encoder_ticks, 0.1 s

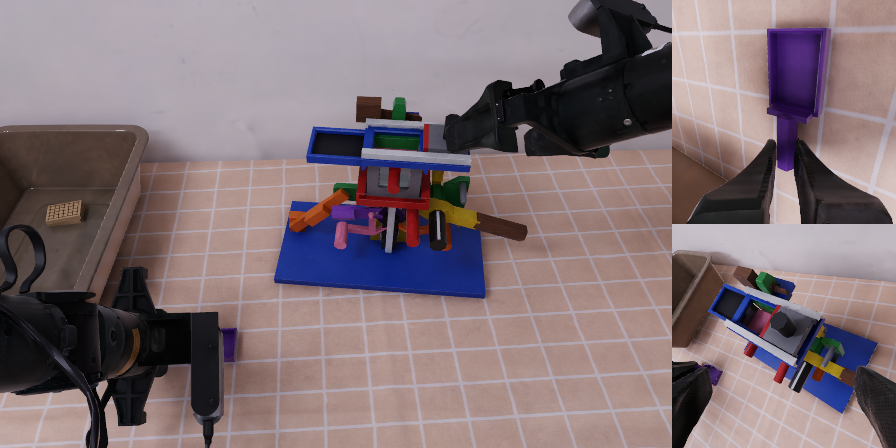R joints 9 94 -75 45 45 -33, 415 -125 224, 46 58 -67, 41 -81 -42, 99. L joints -20 97 -35 65 11 4, 328 220 27, 51 3 -86, -86 -4 -51, 13. Camera 14 18 543, 68 2 -73, -1 -100 -3
2154,3120,1196,2560,2556,1672,99,1824,3148,1646,2785,2170,2092,13

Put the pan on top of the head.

2154,3120,1196,2560,2556,1672,100,1824,3116,1626,2584,2204,2299,3
